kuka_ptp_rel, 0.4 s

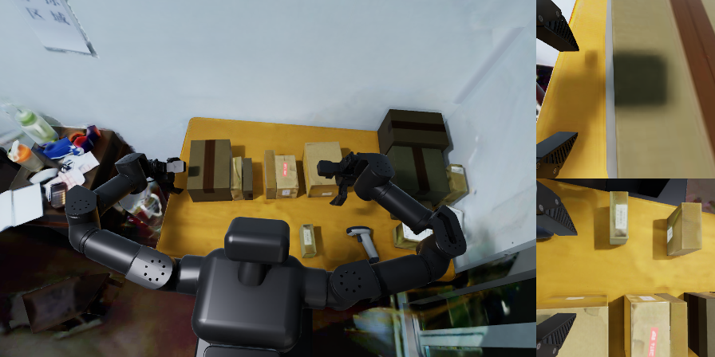R joints -88 -74 84 -123 -17 43 81, 411 -255 192, -3 20 -98, 99 13 0, 108. L joints -100 74 -123 -91 23 10 -38, 501 394 35, 37 -22 -90, -93 -13 -35, 108. Camera -137 -35 1259, 48 2 -88, 9 -100 2

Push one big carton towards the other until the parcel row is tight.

L: PTP_REL {A1 -0.04, A2 -2.89, A3 0.48, A4 -3.94, A5 2.07, A6 5.89, A7 2.24}
